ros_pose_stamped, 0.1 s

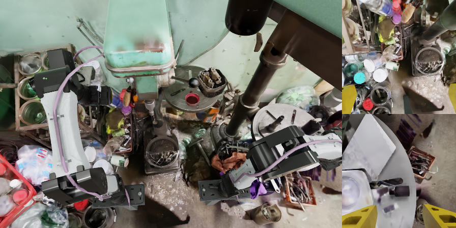R 81 -593 515, 17 -46 -87, -94 -34 0, 46. L 281 268 691, 46 -1 -89, 1 -100 2, 94. Camera -138 14 1245, 52 -3 -85, -6 -100 0
right_pose: {position: {x: 0.0806, y: -0.5930, z: 0.5148}, orientation: {x: 0.791, y: -0.558, z: 0.206, w: 0.142}}
right_gripper: {position: 0.0460}
left_pose: {position: {x: 0.2810, y: 0.2677, z: 0.6906}, orientation: {x: 0.972, y: 0.006, z: 0.237, w: 0.007}}
left_gripper: {position: 0.0943}

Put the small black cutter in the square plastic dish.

right_pose: {position: {x: 0.0856, y: -0.6023, z: 0.4876}, orientation: {x: 0.792, y: -0.554, z: 0.210, w: 0.146}}
right_gripper: {position: 0.0466}
left_pose: {position: {x: 0.2809, y: 0.2677, z: 0.6906}, orientation: {x: 0.972, y: 0.006, z: 0.237, w: 0.007}}
left_gripper: {position: 0.0944}
